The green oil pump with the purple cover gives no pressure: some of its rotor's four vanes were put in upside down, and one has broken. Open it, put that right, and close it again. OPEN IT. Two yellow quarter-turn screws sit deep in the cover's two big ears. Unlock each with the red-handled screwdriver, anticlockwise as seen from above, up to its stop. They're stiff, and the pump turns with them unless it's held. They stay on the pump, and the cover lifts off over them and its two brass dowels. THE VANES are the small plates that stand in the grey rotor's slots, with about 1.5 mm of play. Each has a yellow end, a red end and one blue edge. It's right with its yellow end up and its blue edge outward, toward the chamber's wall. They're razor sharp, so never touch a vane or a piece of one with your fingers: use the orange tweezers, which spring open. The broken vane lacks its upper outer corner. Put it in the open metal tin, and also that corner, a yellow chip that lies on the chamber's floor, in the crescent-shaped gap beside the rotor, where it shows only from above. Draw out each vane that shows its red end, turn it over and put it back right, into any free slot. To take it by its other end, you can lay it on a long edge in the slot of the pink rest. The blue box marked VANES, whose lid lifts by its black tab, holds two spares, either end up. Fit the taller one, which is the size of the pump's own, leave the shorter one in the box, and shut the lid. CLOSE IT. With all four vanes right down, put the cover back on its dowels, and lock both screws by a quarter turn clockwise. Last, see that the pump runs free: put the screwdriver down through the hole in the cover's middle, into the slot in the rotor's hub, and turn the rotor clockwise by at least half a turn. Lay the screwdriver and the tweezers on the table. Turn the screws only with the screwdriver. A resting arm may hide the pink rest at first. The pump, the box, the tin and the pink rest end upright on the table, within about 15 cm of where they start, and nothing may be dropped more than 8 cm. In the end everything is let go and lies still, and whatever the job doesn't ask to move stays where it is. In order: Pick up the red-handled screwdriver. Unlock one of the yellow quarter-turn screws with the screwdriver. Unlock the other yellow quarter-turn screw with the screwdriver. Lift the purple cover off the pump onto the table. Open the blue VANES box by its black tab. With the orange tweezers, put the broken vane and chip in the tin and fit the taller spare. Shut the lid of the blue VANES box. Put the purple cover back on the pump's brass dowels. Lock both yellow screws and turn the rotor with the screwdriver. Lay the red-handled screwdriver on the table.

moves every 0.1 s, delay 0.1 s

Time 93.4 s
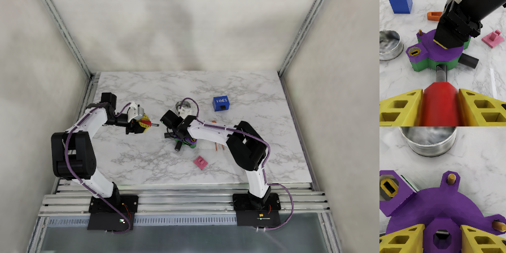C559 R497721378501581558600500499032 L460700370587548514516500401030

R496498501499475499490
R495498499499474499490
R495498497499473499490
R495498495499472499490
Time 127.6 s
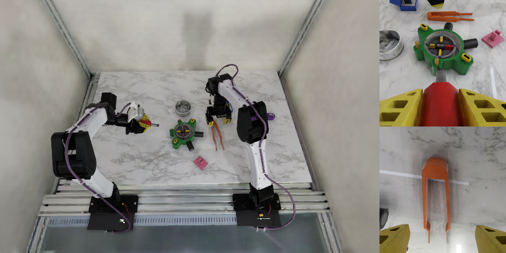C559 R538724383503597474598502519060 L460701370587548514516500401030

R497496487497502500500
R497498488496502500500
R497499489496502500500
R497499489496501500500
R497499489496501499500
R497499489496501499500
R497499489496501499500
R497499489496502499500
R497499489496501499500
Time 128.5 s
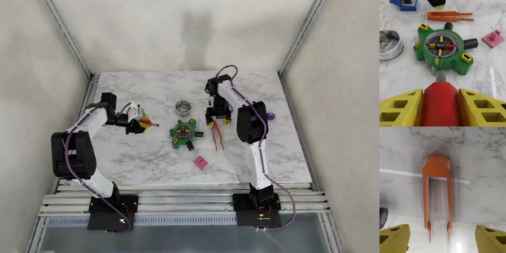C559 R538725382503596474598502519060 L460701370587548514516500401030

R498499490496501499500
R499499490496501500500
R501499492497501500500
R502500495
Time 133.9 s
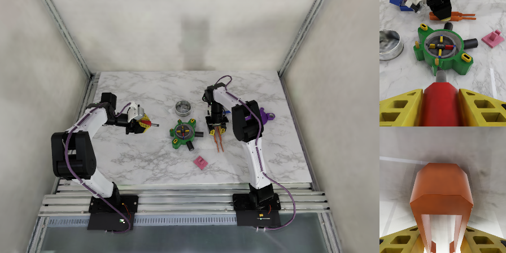C559 R538736375507591459599500517030 L460701370587548514516500401030

R504495470490500499500
R503495475491500499500
R501495483494499499500
R500500500500500500500
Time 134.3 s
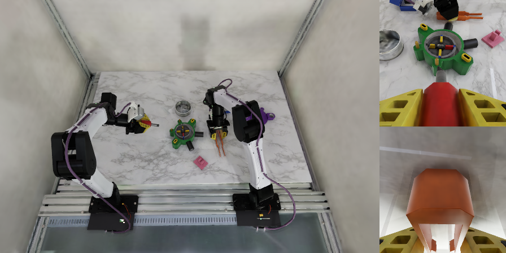C559 R539736370508588454599500517030 L460701370587548514516500401030

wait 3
R499495501502500501500
R499490503503500501500
R498485504505500502500
R497481506506500503500
R499480498504500502500
R500480490501500502500
R501479483499500502500
R500479482498499502500
R499479485
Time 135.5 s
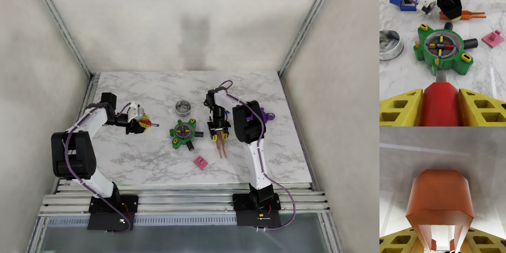C559 R540735366509587451599499517030 L460701370587548514516500401030

R497480491
R497480495501500503500
R496481498502500503500
R496481498502500503500
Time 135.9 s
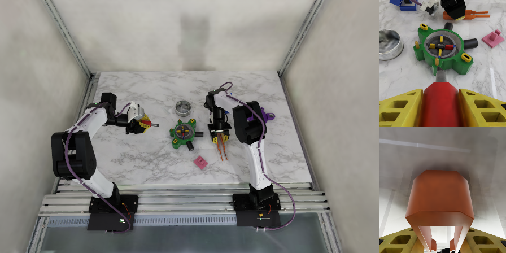C559 R541735364509586450598499517030 L460701370587548514516500401030

R497484496500500503500
R497487496499500502500
R498490495
R499494494497500501500
R500496493496500500500
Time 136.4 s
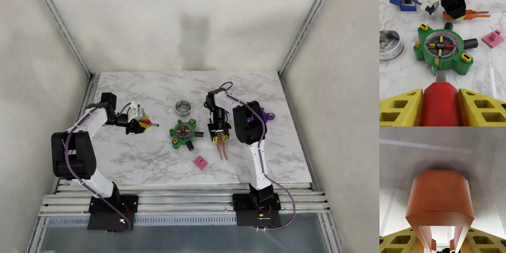C559 R540735364508586450599500517030 L460701370587548514516500401030

R500499492495500500500
R501500492495500500500
R501499492495500500500
R501499492495500500500
R501499492495500500500
R501499492495500500500
R501499492495500500500
R501499493495500499500
R502500494496500499500
R502501495497500499500
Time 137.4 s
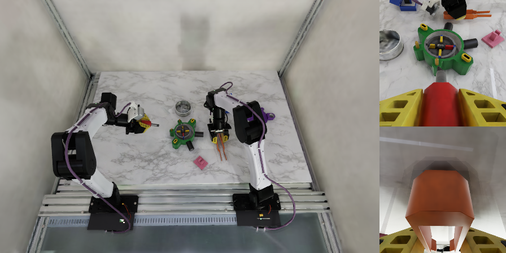C559 R540734363508585448599501516030 L460701370587548514516500401030

R501501498
hold
hold
hold
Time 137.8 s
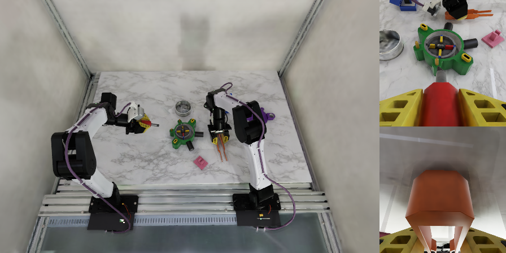C559 R540735362509584447599500516030 L460701370587548514516500401030

hold
hold
R500500501500499500514
R500500501500499500514
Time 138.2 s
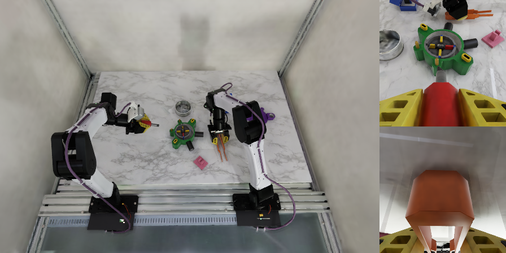C559 R540735362509584447599500516036 L460701370587548514516500401030

R500500501500500500508
hold
R499500502
hold
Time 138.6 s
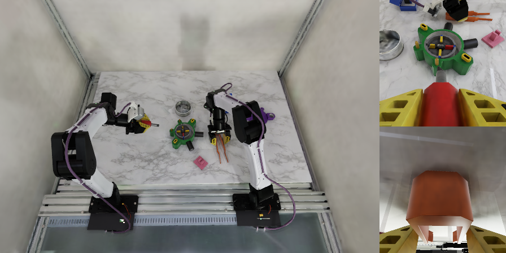C559 R540735362509584446599500517044 L460701370587548514516500401030

hold
R499499502
R499499502
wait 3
R500500500501500500485
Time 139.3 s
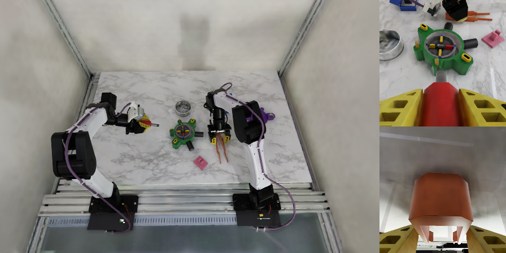C559 R540735362509584446599501517044 L460701370587548514516500401030

R500500500501500500485
R500500500501500500491
hold
hold
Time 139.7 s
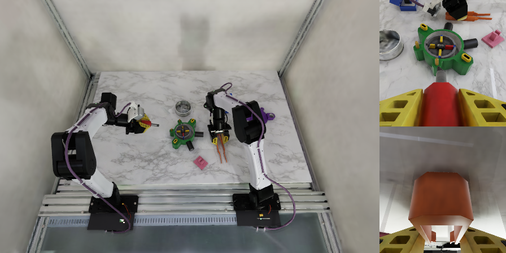C559 R540735362509584446599500517031 L460701370587548514516500401030

hold
R500495500502500501500
R500490500503500502500
R500483500505500502500
R500477500507500503500
R499473501508500504500
R499472503509500505500
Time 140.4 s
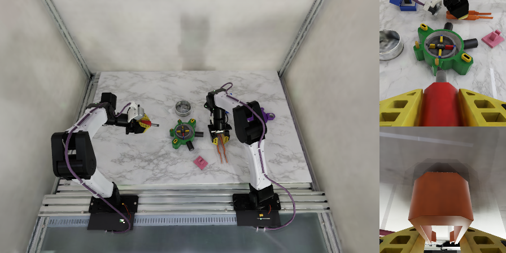C559 R540732361508585448599501517030 L460701370587548514516500401030

R499476502508500504500
R500480500506500503500
R500482500505500503500
R500482500505500503500
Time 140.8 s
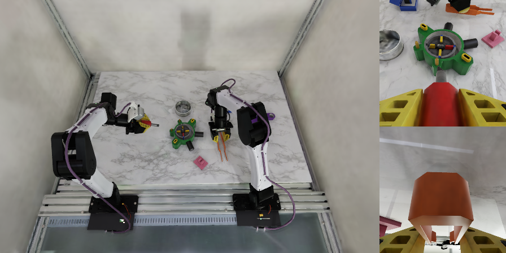C559 R540728362506588452599502517030 L460701370587548514516500401030

R500477500507500504500
R500471500509500505500
R498460503515499505500
R495452507520497506500
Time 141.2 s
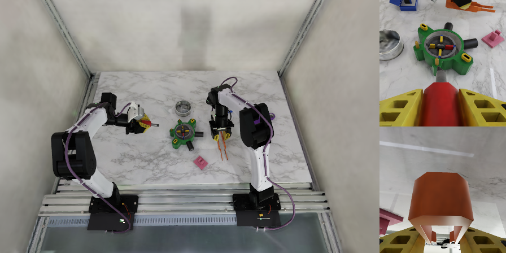C559 R540723362504591458598504517030 L460701370587548514516500401030

R490452514523494502500
R487456521525492498500
R483460528527491494500
R484460532529492492500
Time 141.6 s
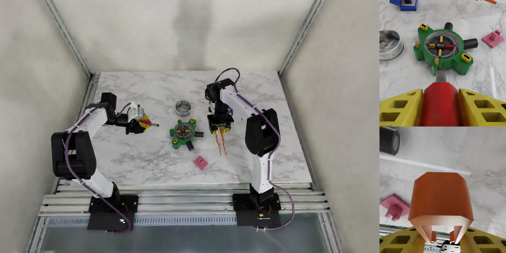C559 R535711366505597476597502526030 L460701370587548514516500401030

R483457534531493492500
R483455536532494493500
R482455535533496496500
R481456535534497498500
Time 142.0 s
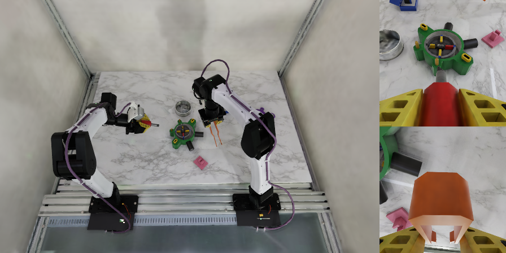C559 R527702372513599500593488535030 L460701370587548514516500401030

R479457535536498500500
R474453537539499504500
R471449537541500508500
R470449536542501510500
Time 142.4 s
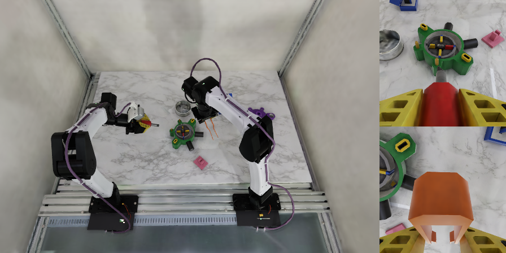C559 R520696377515596524590477537030 L460701370587548514516500401030

R470452533541502511500
R470456531540503512500
R469457529540504515500
R469456527541505517500
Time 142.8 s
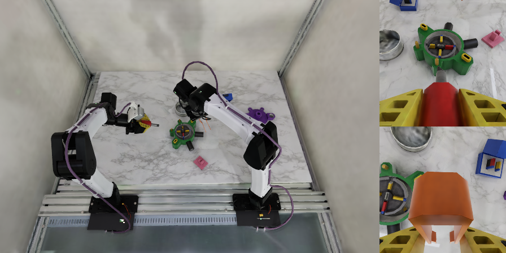C559 R512691379510587548589471534030 L460701370587548514516500401030

R469454523541506520500
R468452521541507523500
R470452517541508525500
R472452514540509527500
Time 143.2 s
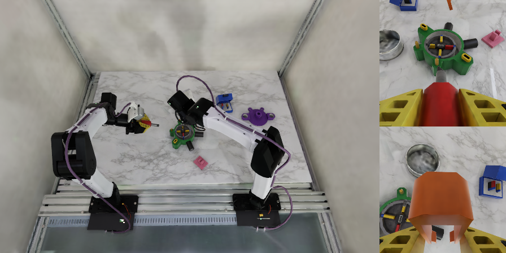C559 R504690379502573569591471528030 L460701370587548514516500401030

R476452510538510529500
R479450507537511531500
R483450502536511534500
R486451497536512536500
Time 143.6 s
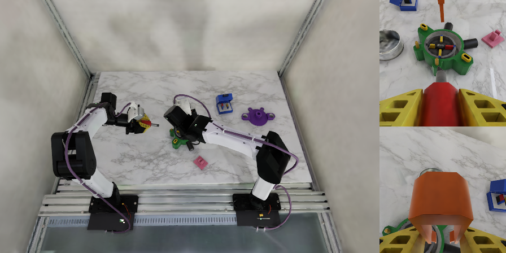C559 R498691377496555583595477520030 L460701370587548514516500401030

R490465499530511533500
R494478504525510529500
R497485507520509526500
R497489509517508522500
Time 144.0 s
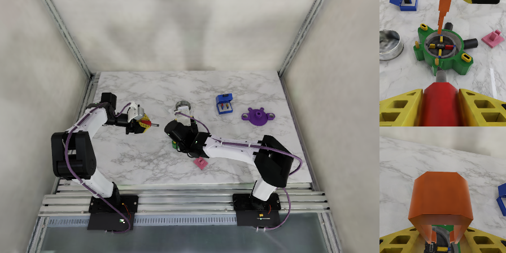C559 R497695374492540591598488514030 L460701370587548514516500401030

R495490508514506519500
R494494508511505516500
R495496507510505514500
R496493506509505513500
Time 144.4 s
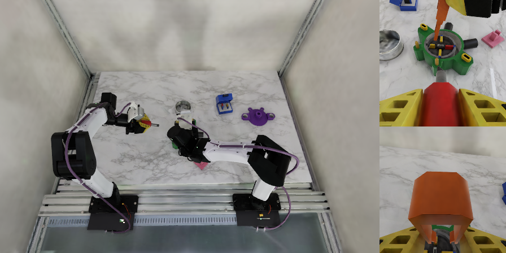C559 R497699374491536593599493512030 L460701370587548514516500401030

R497489506509505513500
R496487505508504512500
R495487504508504511500
R495490503507503509500
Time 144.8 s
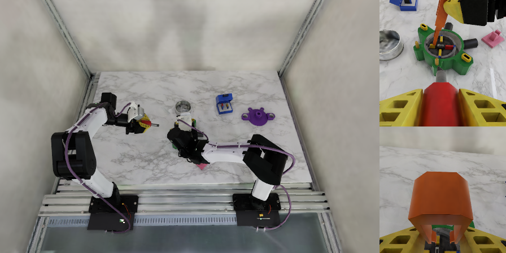C559 R496701374491535593599494512030 L460701370587548514516500401030

R495492502506503508500
R496493502506503508500
R496491503506504509500
R497489503507504509500
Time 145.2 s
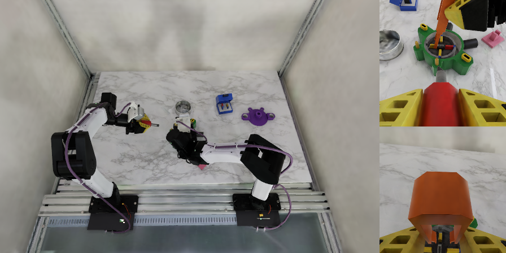C559 R495703374490536593599493513030 L460701370587548514516500401030

R498486504507504510500
R498484505507504510500
R499484505507504510500
R499484505507504510500
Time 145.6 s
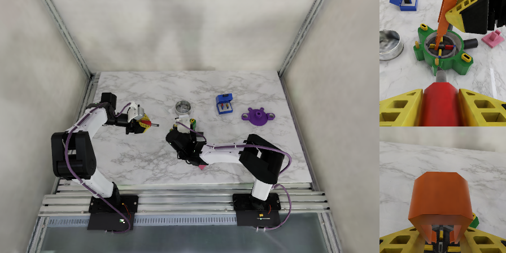C559 R495704374490535593599494513030 L460701370587548514516500401030

R499485504507504509500
R498487504506503508500
R497489503504502507500
R497493502503501505500
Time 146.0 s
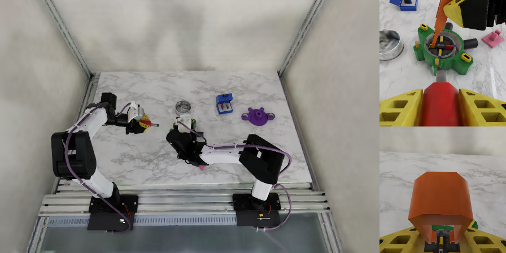C559 R495701374492530595600498509030 L460701370587548514516500401030

R497496501
R498499500
hold
hold
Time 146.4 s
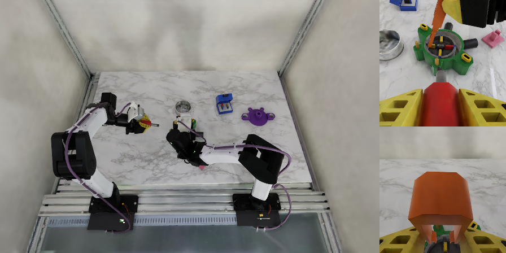C559 R494700375492528596600501508030 L460701370587548514516500401030

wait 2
R500501499499499499500
R501500498
R501500498
R501500498
R500503498498499498500
